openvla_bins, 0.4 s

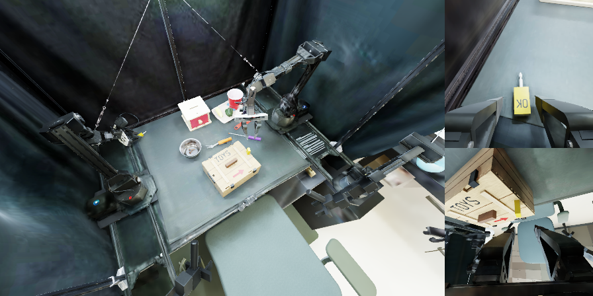R 138 -52 809, 5 93 37, 100 -7 4, 31. L -512 -79 1012, 53 -13 84, 71 61 -35, 40. Camera 837, 0 -52 -85

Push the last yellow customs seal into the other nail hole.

132 118 129 128 135 137 132 128 128 128 128 128 128 162
